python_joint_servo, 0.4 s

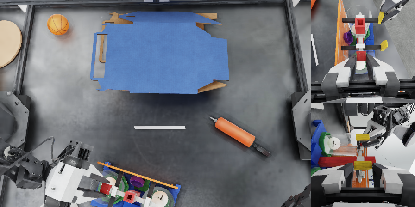R joints 49 61 -37 -87 102 24, -253 37 139, 81 59 3, -3 -1 100, 32. L joints -32 -14 50 46 14 -55, -164 124 138, -20 -68 -70, -95 30 -2, 20. Camera -173 -7 781, 30 2 -95, 0 -100 -2
right.servo_j([0.848, 1.067, -0.646, -1.516, 1.783, 0.411])
right.gripper.move(0.032)
left.servo_j([-0.558, -0.241, 0.870, 0.810, 0.249, -0.953])
left.gripper.move(0.020)

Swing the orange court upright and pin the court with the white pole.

right.servo_j([0.848, 1.076, -0.654, -1.507, 1.779, 0.415])
right.gripper.move(0.045)
left.servo_j([-0.558, -0.241, 0.870, 0.809, 0.249, -0.954])
left.gripper.move(0.036)
